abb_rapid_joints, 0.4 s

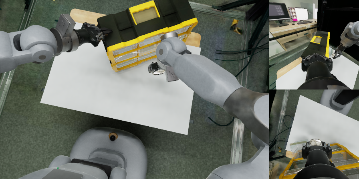R joints 18 56 -89 80 -52 46 -31, 513 -191 135, 6 5 -100, -35 94 3, 66. L joints -9 -38 67 -105 -89 24 -18, 579 39 320, 59 -50 -63, -65 -76 0, 5. Camera 239 -124 1014, 18 3 -98, 20 -98 1
T_ROB_R: MoveAbsJ [17.9,56.0,-88.9,80.4,-51.6,46.2,-30.6], vmax, fine, tool0;
T_ROB_R: g_MoveTo 66.2;
T_ROB_L: MoveAbsJ [-8.5,-37.8,66.6,-105.3,-88.9,24.1,-18.3], vmax, fine, tool0;
T_ROB_L: g_MoveTo 4.8;

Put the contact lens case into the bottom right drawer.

T_ROB_R: MoveAbsJ [24.4,60.5,-102.3,69.6,-65.0,46.0,-5.5], vmax, fine, tool0;
T_ROB_R: g_MoveTo 55.5;
T_ROB_L: MoveAbsJ [-8.4,-37.8,66.9,-105.1,-89.3,24.8,-18.2], vmax, fine, tool0;
T_ROB_L: g_MoveTo 4.5;
